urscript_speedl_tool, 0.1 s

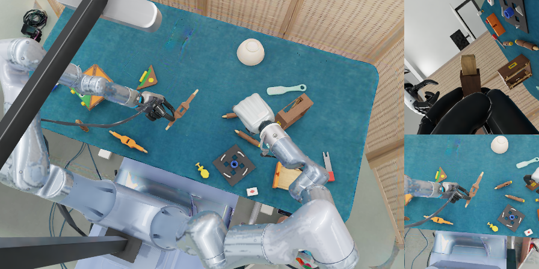R 126 896 318, -26 96 -6, -55 -10 83, 28, tips -21 90 118, -41 113 145, -39 76 93, -50 75 74, -64 75 60. L -90 1029 378, 90 12 -41, 15 81 57, 19, tips 10 96 116, 34 111 147, 30 72 85, 43 79 70, 57 75 56. Camera 1224, 0 95 30, 100 0 0

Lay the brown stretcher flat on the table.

speedl(in_tool([0.049, 0.106, 0.067, -0.05, 0.00, -0.31]), a=5) # right
rq_move(176) # right
set_thumb([0.000, 0.000, 0.000]) # right
set_index([0.000, 0.000, 0.000]) # right
set_middle([0.000, 0.000, 0.000]) # right
set_ring([0.000, 0.000, 0.000]) # right
set_little([0.000, 0.000, 0.000]) # right
speedl(in_tool([0.000, 0.000, 0.000, 0.00, 0.00, 0.00]), a=5) # left
rq_move(255) # left
set_thumb([0.000, 0.000, 0.000]) # left
set_index([0.000, 0.000, 0.000]) # left
set_middle([0.000, 0.000, 0.000]) # left
set_ring([0.000, 0.000, 0.000]) # left
set_little([0.000, 0.000, 0.000]) # left
